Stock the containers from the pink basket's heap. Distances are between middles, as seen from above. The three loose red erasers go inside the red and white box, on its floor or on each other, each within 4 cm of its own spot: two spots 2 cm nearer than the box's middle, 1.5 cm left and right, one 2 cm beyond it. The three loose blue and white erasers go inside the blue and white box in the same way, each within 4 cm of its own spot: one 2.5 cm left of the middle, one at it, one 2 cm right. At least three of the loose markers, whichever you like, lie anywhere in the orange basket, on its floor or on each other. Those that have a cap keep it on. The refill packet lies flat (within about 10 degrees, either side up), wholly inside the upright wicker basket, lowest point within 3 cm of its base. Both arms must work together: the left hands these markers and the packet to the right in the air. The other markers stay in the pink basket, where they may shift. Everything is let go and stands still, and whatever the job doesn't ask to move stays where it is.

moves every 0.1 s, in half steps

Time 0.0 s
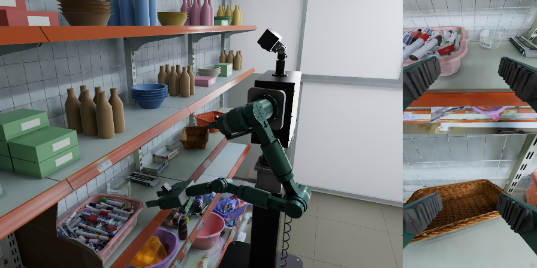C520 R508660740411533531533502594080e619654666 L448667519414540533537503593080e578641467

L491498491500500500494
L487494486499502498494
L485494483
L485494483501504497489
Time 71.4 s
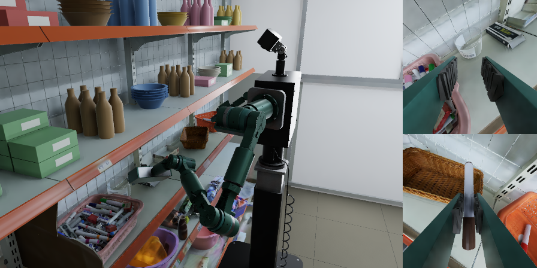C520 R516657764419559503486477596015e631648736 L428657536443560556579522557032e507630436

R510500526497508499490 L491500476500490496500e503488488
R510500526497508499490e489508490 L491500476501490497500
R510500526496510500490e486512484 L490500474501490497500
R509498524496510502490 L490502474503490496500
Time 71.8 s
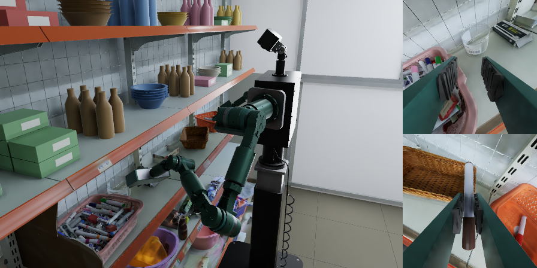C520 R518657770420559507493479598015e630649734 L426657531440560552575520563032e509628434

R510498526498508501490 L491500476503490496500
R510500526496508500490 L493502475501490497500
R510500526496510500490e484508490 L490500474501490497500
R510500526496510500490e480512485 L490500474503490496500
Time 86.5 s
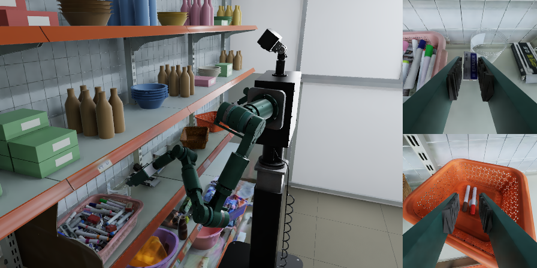C520 R535659813428558539548501588028e604653728 L420660542428563530539500592021e501647465

L507502525
L507502525500502500490
L506500526502504499490
L507502523
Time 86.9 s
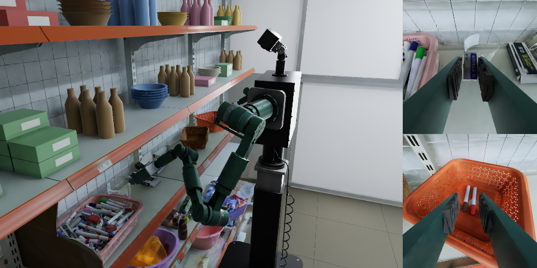C520 R535659813428558539548501588028e604653728 L421661548429562532541500591021e501649468

L507502523e506512526
L506502526498502501490e505512531
L508502527
L507502525500502500490
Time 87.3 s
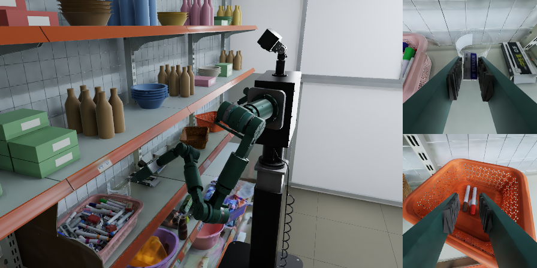C520 R535658813428558539548501588028e604653728 L423661553429562533542500591021e501651474

L507502523
L507502523500502500490
L506502526
L506502528500502500490
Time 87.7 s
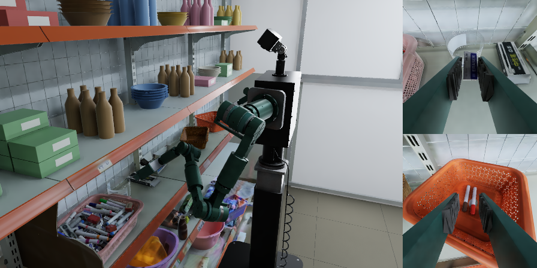C520 R535658813428558539548501588028e604653728 L424662559429562534544500590021e500652478

L508502527501504502490
L507502523
L506502522
L507502525500502500490
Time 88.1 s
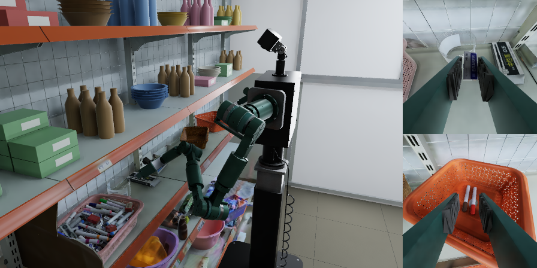C520 R535658813428558539548501588028e604653728 L426662564430562535545500589021e501653482

L506502528e508508527
L506502526500502500490e511508528
L507502525
L507502523500502500490
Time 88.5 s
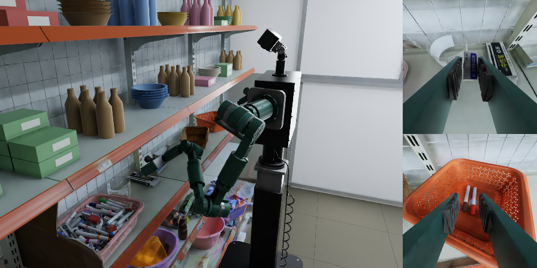C520 R535658813428558539548501588028e604653728 L427663570430562536546500589021e502654487

L507502525500504500490
L508502527
L506502526
L505500524501502502490
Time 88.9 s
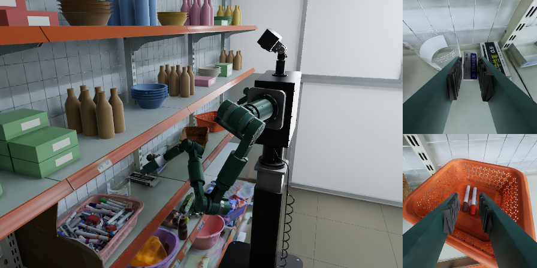C520 R535658813428558539548501588028e604653728 L428664575431562537548500588021e502654491

L507500523
L507502525500502500490
L506502528
L508502527500504500490
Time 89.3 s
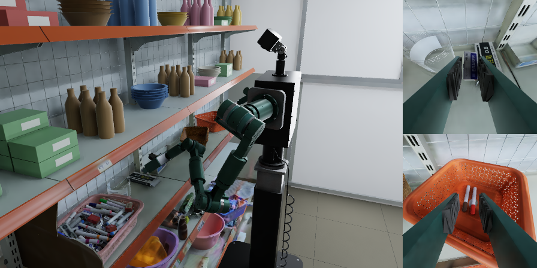C520 R535658813428558539548501588028e604653728 L430664581431561538549500587021e502654495

L507502523
L505502524
L508502527500502500490
L508500527
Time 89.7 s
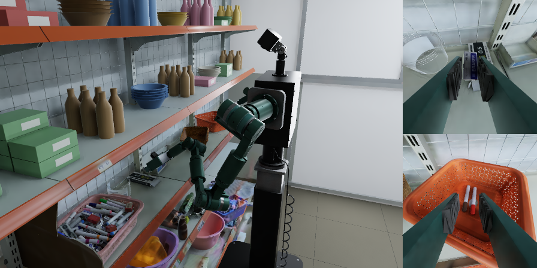C520 R535658813428558539548501588028e604653728 L431665586432562540551501586021e502654499

L506500526501502502490
L507502523e510504517
L507502523500502500490e511502519
L507502525500504500490
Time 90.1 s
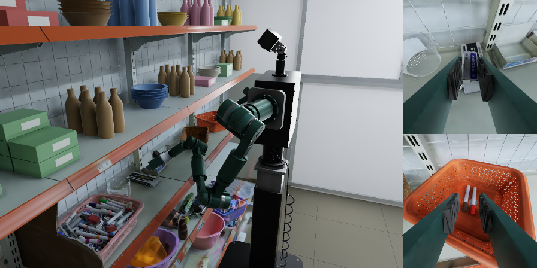C520 R535658813428558539548501588028e604653728 L433665592432561541552500585021e503655503

L506502528
L506502528
L507500525502502499490
L507500523502504499490
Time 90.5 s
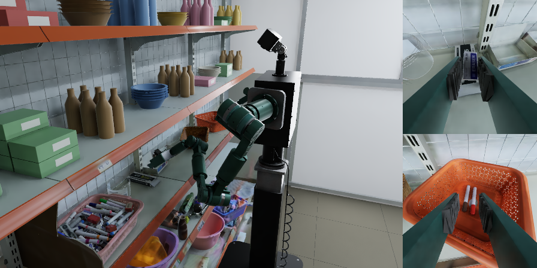C520 R535658813428558539548501588028e604653728 L434666597433561542553500585021e503654507

L507502525
L506502528
L506502528501502502490
L507500523
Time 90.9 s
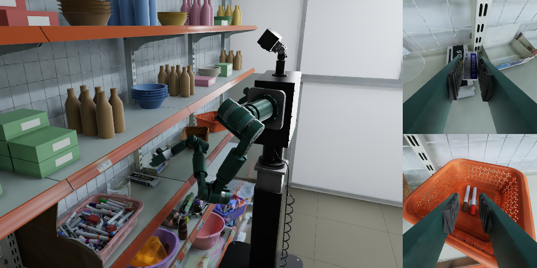C520 R535658813428558539548501588028e604653728 L436666603433561544555500584021e503654510

L507502523500502500490
L506502528500504500490
L508500527
L508500527
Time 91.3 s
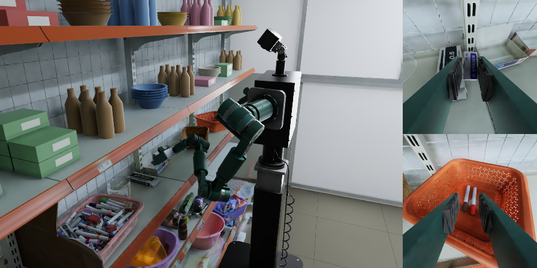C520 R535658813428558539548501588028e604653728 L437667608434561545556500583021e503653514

L507502525500502500490
L507502523
L506500526500502500490
L506500528501504502490
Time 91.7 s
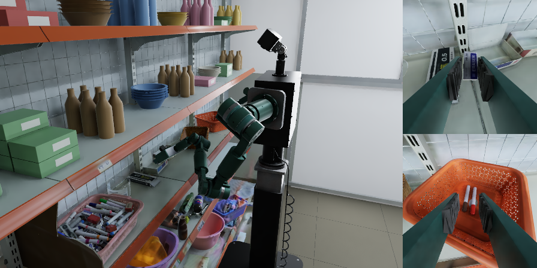C520 R535658813428558539548501588028e604653728 L439667614435560546558500582021e504652518

L507502525
L507502523
L507500523500502500490
L505500520
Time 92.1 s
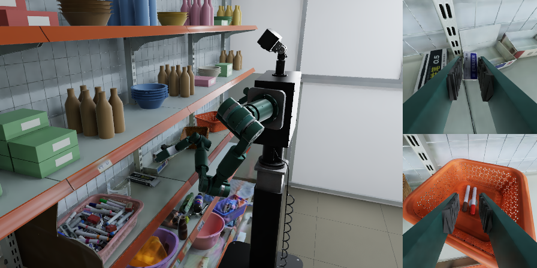C520 R535658813428558539548501588028e604653728 L440668619435560547559501581021e504652521

L504500518
L506500517500502500490
L505500515
L501502513
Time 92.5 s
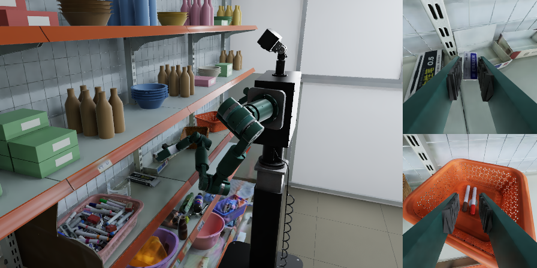C520 R535658813428558539548501588028e604653728 L441668622435560547559501580021e504651523

L503500512e485494500
L503500512500502500490e484494499
L502500510
L503502505
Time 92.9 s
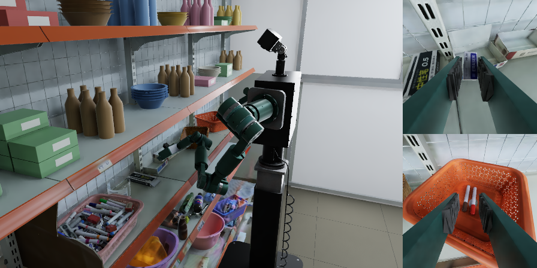C520 R535658813428558539548501588028e604653728 L442668625436560548560500580021e502650525

L501500506
L501500506
L502500508e488496497
L502500508502502499490e486494498
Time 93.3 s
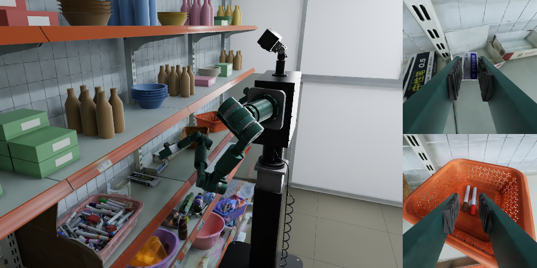C520 R535658813428558539548501588028e604653728 L442668627436560549561500579021e501649525

L501498506
L501500506
L502500508
L502500508
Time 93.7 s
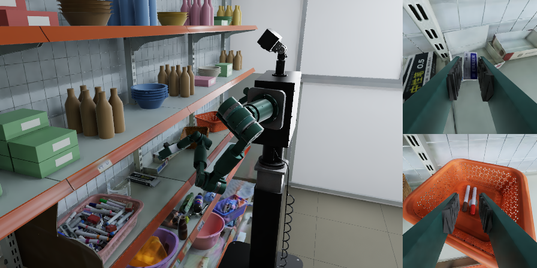C520 R535658813428558539548501588028e604653728 L442668627436560549561500579021e500649526

L503500507
L503500507501502502490e487494500
L502500504e486494498
hold
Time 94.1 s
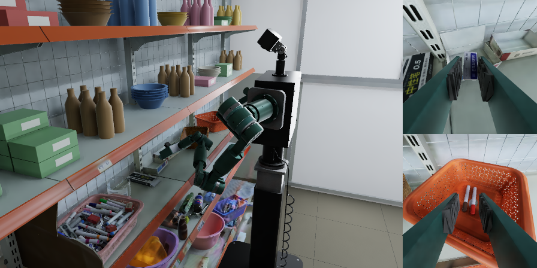C520 R535658813428558539548501588028e604653728 L443668629437559550562500579021e499648526

hold
hold
L491504509496496497490
L483508515494494492490
L485506516495496494490
